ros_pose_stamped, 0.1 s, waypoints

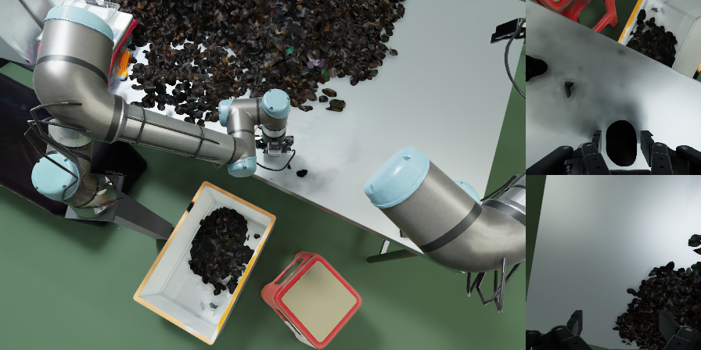R 375 -616 422, 47 2 -88, -2 100 1, 88. L 215 -41 16, 0 0 -100, -5 100 0, 49. Camera -234 -26 1009, 33 1 -94, 7 -100 1
right_pose: {position: {x: 0.3751, y: -0.6156, z: 0.4223}, orientation: {x: -0.007, y: 0.970, z: 0.006, w: 0.243}}
right_gripper: {position: 0.0875}
left_pose: {position: {x: 0.2152, y: -0.0413, z: 0.0155}, orientation: {x: -0.024, y: 1.000, z: 0.001, w: 0.002}}
left_gripper: {position: 0.0493}

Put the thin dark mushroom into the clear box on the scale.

right_gripper: {position: 0.0876}
left_pose: {position: {x: 0.2152, y: -0.0412, z: 0.0172}, orientation: {x: -0.024, y: 1.000, z: 0.002, w: 0.001}}
left_gripper: {position: 0.0288}
